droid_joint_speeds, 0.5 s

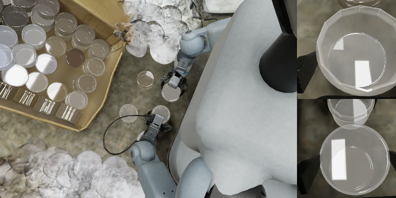R joints -91 54 9 108 -31 -11 -55, 146 -102 87, 0 50 -87, 100 0 0, 92. L joints 78 -59 8 -86 19 -4 40, 148 6 19, 0 -71 -71, -100 0 0, 101. Camera 135 190 1085, 10 -21 -97, -91 -41 0

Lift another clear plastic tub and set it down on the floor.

[-0.03, -0.04, 0.05, -0.03, 0.04, 0.06, 0.01, 0.19, 0.00, 0.00, 0.00, 0.00, 0.00, 0.00, 0.00, 0.00]
